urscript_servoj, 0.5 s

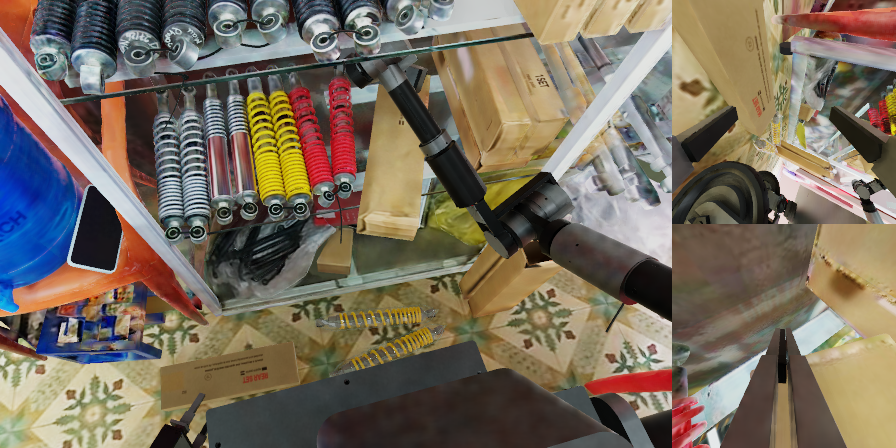R joints -38 98 65 -75 -28 98 52, 741 -243 546, 61 -47 -64, -62 -79 -1, 0. L joints -38 -69 101 -106 -144 20 43, 234 308 150, 77 -52 -38, 43 -2 90, 82. Camera 93 44 1210, 44 -11 -89, -24 -97 0
servoj([-0.6669, 1.7036, 1.1396, -1.3129, -0.4941, 1.7153, 0.9068]) # right
rq_move(255) # right
servoj([-0.6658, -1.2058, 1.7638, -1.8579, -2.5138, 0.3413, 0.7551]) # left
rq_move(0) # left

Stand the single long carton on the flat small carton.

servoj([-0.6638, 1.6863, 1.0562, -1.3437, -0.5366, 1.7129, 0.9428]) # right
rq_move(131) # right
rq_move(1) # left
